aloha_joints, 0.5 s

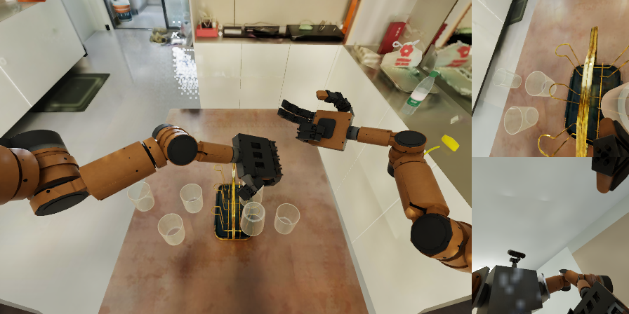R joints 129 -85 -45 -54 55 69 52, 712 -236 378, -15 61 78, -3 -79 61, 105, tips -93 -59 160, -142 -170 150, -119 -192 146, -37 -90 42, -19 -109 36. L joints -136 -93 -57 57 -50 -34 -128, 531 -57 176, 4 39 -92, 80 -57 -21, 45, tips -95 66 155, -121 142 142, -78 142 151, -37 91 42, -19 109 34. Torso joints 625. Base. Head 0 49. Camera 99 3 799, 67 -2 -74, -1 -100 2
[-2.378, -1.629, -0.992, 0.991, -0.866, -0.598, -2.240, 0.30, -0.095, 0.066, 0.155, -0.121, 0.142, 0.142, -0.078, 0.142, 0.151, -0.037, 0.091, 0.042, -0.019, 0.109, 0.034, 2.245, -1.475, -0.782, -0.942, 0.954, 1.205, 0.911, 0.70, -0.093, -0.059, 0.160, -0.142, -0.170, 0.150, -0.119, -0.192, 0.146, -0.037, -0.090, 0.042, -0.019, -0.109, 0.036, 0.625, 0.000, 0.000, 0.000, 0.000, 0.848]

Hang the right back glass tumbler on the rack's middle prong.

[-2.377, -1.626, -0.951, 0.942, -0.923, -0.541, -2.204, 0.53, -0.095, 0.069, 0.153, -0.129, 0.154, 0.146, -0.096, 0.166, 0.155, -0.037, 0.091, 0.043, -0.018, 0.109, 0.035, 2.245, -1.475, -0.782, -0.942, 0.954, 1.205, 0.911, 0.70, -0.092, -0.059, 0.160, -0.143, -0.171, 0.150, -0.120, -0.192, 0.146, -0.038, -0.091, 0.042, -0.019, -0.109, 0.036, 0.625, 0.000, 0.000, 0.000, 0.000, 0.847]
